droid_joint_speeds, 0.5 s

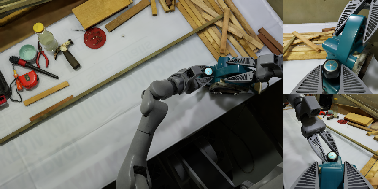R joints -132 -58 49 -126 45 -21 46, 391 -263 136, 51 65 -57, 78 -62 0, 64. L joints 37 24 49 -101 -13 39 -52, 441 -200 75, -1 -82 -58, -100 1 0, 46. Camera 221 261 1381, 21 -13 -97, -51 -86 0

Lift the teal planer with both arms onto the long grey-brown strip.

[0.13, -0.24, 0.17, -0.01, 0.25, -0.26, 0.00, 0.81, -0.12, 0.05, -0.13, -0.13, -0.08, 0.23, -0.08, 1.00]
